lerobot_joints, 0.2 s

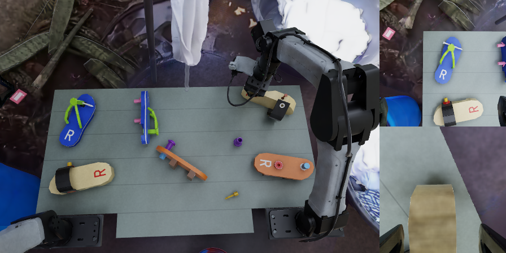R joints 12 134 101 -57 0 -53, 435 -246 144, 2 1 -100, 90 -43 1, 65. L joints 13 77 98 -83 6 10, 277 381 460, 47 0 -88, 2 -100 1, 98. Camera 55 3 883, 31 -3 -95, -3 -100 2
{"right_j1.pos": 11.7, "right_j2.pos": 133.5, "right_j3.pos": 101.2, "right_j4.pos": -56.9, "right_j5.pos": 0.0, "right_j6.pos": -52.9, "right_grip.pos": 66, "left_j1.pos": 13.1, "left_j2.pos": 77.1, "left_j3.pos": 97.9, "left_j4.pos": -83.2, "left_j5.pos": 5.9, "left_j6.pos": 10.4, "left_grip.pos": 100}

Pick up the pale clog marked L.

{"right_j1.pos": 11.7, "right_j2.pos": 134.2, "right_j3.pos": 98.4, "right_j4.pos": -54.5, "right_j5.pos": -0.3, "right_j6.pos": -53.4, "right_grip.pos": 67, "left_j1.pos": 13.1, "left_j2.pos": 77.1, "left_j3.pos": 97.9, "left_j4.pos": -83.2, "left_j5.pos": 5.9, "left_j6.pos": 10.4, "left_grip.pos": 100}
